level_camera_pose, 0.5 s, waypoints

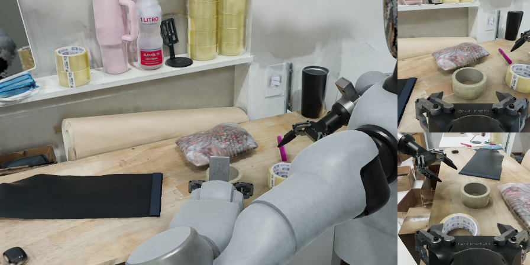R 234 663 1132, -80 53 -29, -35 -1 94, 102. L 55 665 1003, 8 42 91, 100 0 -8, 101. Camera 739, 0 46 89, 100 0 0
R559666533420553471465499594102 L514666501508542591600500492101

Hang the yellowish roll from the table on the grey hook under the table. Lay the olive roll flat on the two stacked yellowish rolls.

R576667532417550477474500596102 L515670507508542590600500492102
